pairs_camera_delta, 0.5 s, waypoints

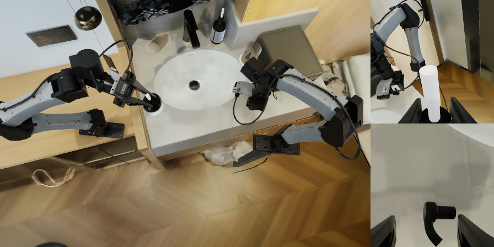R 291 -91 924, 4 29 96, 33 -91 26, 59. L -103 -70 636, 93 36 1, -36 93 -8, 26. Camera 980, 2 -30 -95

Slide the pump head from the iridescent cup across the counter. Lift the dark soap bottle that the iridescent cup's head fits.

R: position x=-3 y=-3 z=-7 rotation rx=+0.7 ry=-16.4 rz=-64.1 grip=+1 | L: position x=+120 y=+36 z=+47 rotation rx=-5.6 ry=+4.0 rz=+22.8 grip=-26
